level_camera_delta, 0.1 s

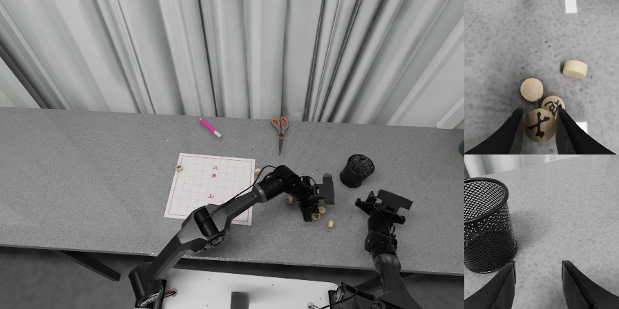R 489 820 389, 36 43 83, 91 4 -42, 38. L 282 842 368, 57 82 0, -11 7 -99, 25. Camera 905, 0 82 57, 100 0 0

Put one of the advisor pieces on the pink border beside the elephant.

R487489505502496502499 L479494532500488499493
